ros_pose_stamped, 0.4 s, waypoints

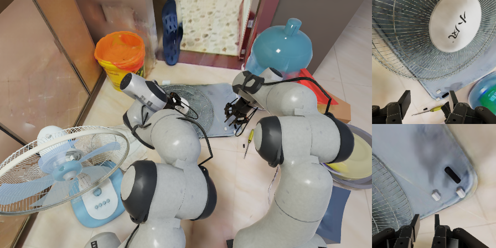R 584 -283 88, -7 42 -90, -72 -65 -25, 26. L 613 -35 185, 9 -55 -83, 82 -43 38, 61. Camera 19 33 1080, 51 -8 -86, -16 -99 0
right_pose: {position: {x: 0.5838, y: -0.2833, z: 0.0883}, orientation: {x: -0.901, y: 0.375, z: 0.114, w: 0.186}}
right_gripper: {position: 0.0262}
left_pose: {position: {x: 0.6134, y: -0.0350, z: 0.1853}, orientation: {x: 0.840, y: 0.457, z: -0.094, w: 0.276}}
left_gripper: {position: 0.0608}

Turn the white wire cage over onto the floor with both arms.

right_pose: {position: {x: 0.6496, y: -0.2672, z: 0.0817}, orientation: {x: -0.893, y: 0.419, z: 0.074, w: 0.147}}
left_pose: {position: {x: 0.7201, y: 0.1028, z: 0.1253}, orientation: {x: 0.909, y: 0.368, z: -0.101, w: 0.169}}
left_gripper: {position: 0.0605}
